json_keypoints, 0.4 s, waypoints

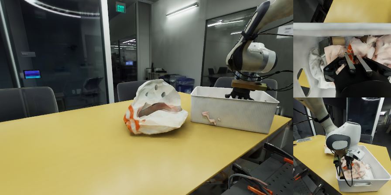R 425 -190 68, 8 6 -99, 80 59 10, 21. Camera 2 560 341, 86 -45 -25, -46 -89 -1
{"arm": {"points": [415.8, -198.2, 186.9, 409.2, -202.6, 65.4, 441.8, -178.3, 69.6]}}

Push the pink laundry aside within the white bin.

{"arm": {"points": [415.8, -196.5, 193.6, 417.5, -194.7, 73.2, 433.5, -182.9, 75.3]}}
